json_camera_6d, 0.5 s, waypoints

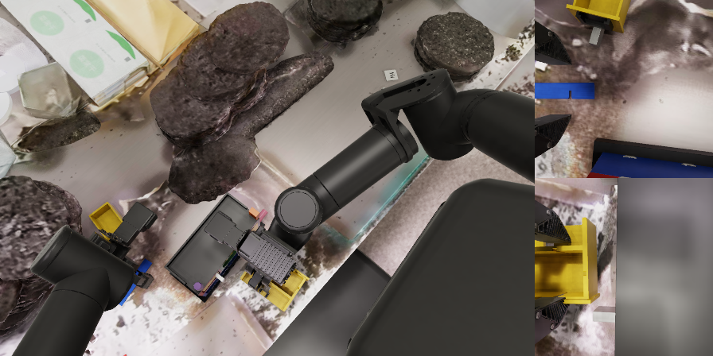R 3 198 882, 0 32 95, 58 -77 26, 59. L -297 211 895, 0 31 95, 84 51 -17, 60. Camera 946, 0 -31 -95
{"right": {"position": [0.003, 0.198, 0.882], "rotation": [-0.816, -0.548, 0.187, 0.579, -0.773, 0.260], "gripper": 0.059}, "left": {"position": [-0.297, 0.211, 0.895], "rotation": [0.537, -0.802, 0.260, 0.843, 0.511, -0.168], "gripper": 0.060}}

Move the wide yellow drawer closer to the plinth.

{"right": {"position": [-0.003, 0.214, 0.892], "rotation": [-0.801, -0.564, 0.197, 0.598, -0.760, 0.254], "gripper": 0.018}, "left": {"position": [-0.297, 0.211, 0.895], "rotation": [0.538, -0.802, 0.259, 0.843, 0.511, -0.168], "gripper": 0.061}}
